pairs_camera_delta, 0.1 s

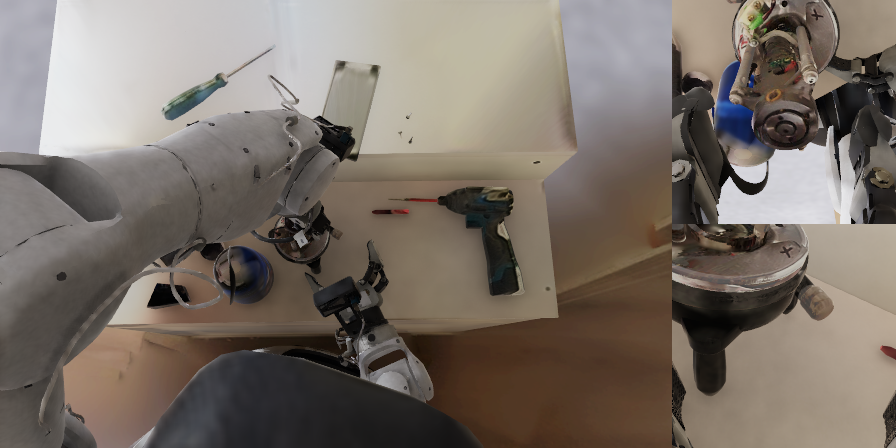R 3 54 947, -39 -86 34, 89 -45 -11, 120. L -57 -9 817, 0 22 97, 82 56 -13, 74. Camera 984, 0 -23 -97

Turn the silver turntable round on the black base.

R: position x=-4 y=-5 z=+3 rotation rx=-0.2 ry=+0.1 rz=+0.0 | L: position x=-1 y=+2 z=+7 rotation rx=-0.2 ry=-0.2 rz=+0.0 grip=+1
